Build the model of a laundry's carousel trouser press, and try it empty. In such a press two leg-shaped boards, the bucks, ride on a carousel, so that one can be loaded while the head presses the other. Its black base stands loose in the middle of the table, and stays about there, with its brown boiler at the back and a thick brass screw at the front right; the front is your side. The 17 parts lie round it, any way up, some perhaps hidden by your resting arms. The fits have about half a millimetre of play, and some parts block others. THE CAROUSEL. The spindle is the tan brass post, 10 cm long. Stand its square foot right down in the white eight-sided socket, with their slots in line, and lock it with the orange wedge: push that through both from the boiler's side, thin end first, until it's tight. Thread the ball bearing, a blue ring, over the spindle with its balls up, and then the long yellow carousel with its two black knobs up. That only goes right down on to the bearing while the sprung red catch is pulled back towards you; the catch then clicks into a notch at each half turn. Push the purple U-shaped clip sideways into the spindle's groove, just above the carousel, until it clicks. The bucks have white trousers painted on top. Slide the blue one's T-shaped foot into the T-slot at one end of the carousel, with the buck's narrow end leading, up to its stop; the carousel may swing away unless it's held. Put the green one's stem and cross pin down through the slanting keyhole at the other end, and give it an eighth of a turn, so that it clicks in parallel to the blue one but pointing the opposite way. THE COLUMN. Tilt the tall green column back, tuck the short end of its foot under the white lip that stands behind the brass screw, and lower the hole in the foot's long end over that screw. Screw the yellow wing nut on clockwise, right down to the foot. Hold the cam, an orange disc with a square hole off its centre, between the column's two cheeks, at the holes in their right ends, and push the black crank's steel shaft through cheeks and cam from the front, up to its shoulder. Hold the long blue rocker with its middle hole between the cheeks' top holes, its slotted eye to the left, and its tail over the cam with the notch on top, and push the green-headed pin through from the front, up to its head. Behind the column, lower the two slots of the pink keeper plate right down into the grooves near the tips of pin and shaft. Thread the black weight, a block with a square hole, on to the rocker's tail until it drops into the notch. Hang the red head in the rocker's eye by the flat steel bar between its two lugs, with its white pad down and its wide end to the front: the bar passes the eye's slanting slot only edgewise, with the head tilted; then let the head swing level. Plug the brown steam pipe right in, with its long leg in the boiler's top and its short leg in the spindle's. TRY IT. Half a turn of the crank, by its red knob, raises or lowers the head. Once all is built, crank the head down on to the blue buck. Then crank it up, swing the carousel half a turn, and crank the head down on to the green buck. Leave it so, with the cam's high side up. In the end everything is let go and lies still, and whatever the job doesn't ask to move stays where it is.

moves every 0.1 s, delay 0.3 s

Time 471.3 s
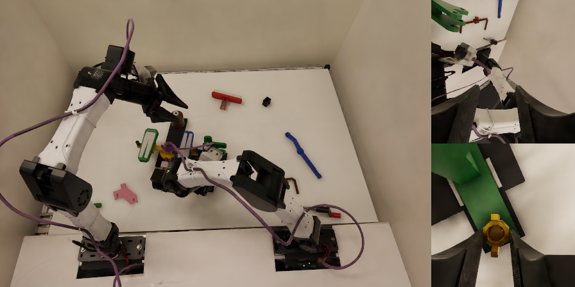C560 R487727345540572558583499445032 L473656365579559517551421534046

R500500500500500500540
R500500500500500500540
R501500500500500500534
R503498502
R504497502502500498500
R505497503502500497500
R506497503502500497500
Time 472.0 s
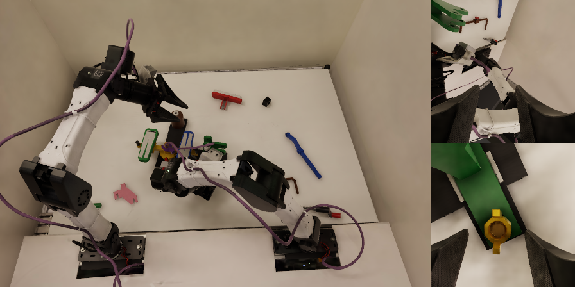C560 R486728344538574556583500444072 L473656365579559517551421534046

R506497503502499497500
R505490502502496497500
R504484501502492497500
R503482501502479497500
R501481501503468499500
R497479505503456502500
R486478509504449505500
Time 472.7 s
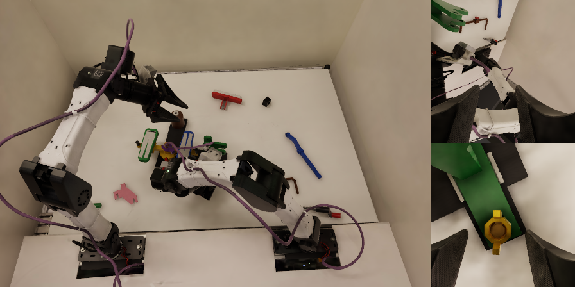C560 R488728344538573557585496448072 L473656365579559517551421534046

R479481510505443506500
R477484509505440505500
R475486508504439505500
R473485509504438506500
R472485507504440506500
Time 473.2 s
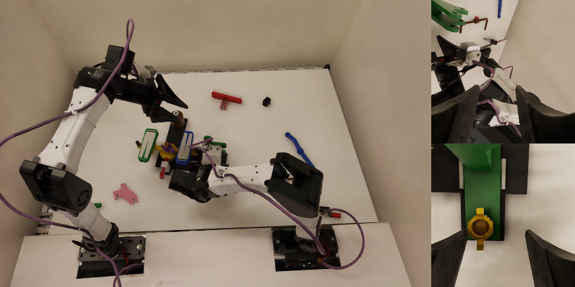C560 R491725343503573568600495501072 L473656365579559517551421534046

R471485504504442507500
R471484501504449508500
R472483499504454509500
R473484498505463510500
R475484498505471511500
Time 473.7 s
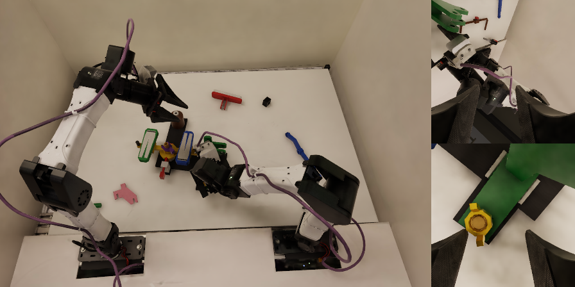C560 R490726345465576554581495559072 L473656365579559517551421534046

R478486498504480511500
R480487500504487510500
R482488502504491510500
R484490502504494510500
R486493502503495509500
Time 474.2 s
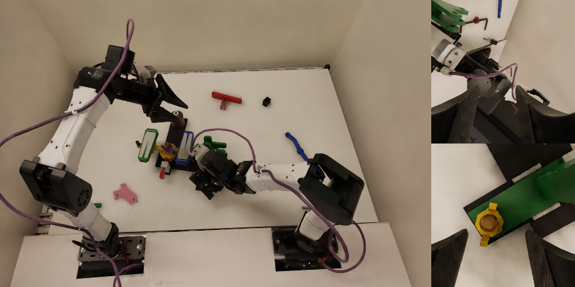C560 R487727344450576541560496580072 L473656365579559517551421534046

R486493503503496509500
R485492503503496509500
R486493504503497508500
R487493503502497508500
R487493503502497507500
